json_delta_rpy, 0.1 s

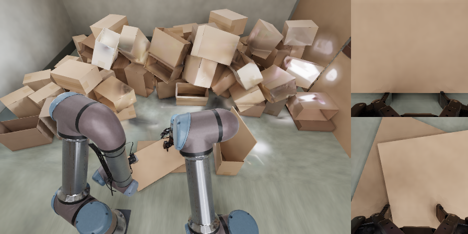R 507 10 11, -6 8 -99, -39 92 10, 88. L 300 287 -1, 0 0 -100, -82 -57 0, 88. Camera -116 -35 1074, 66 3 -75, 5 -100 0

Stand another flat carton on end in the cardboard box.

{"right": {"position": {"x": 0.0, "y": 0.3, "z": 0.1}}}
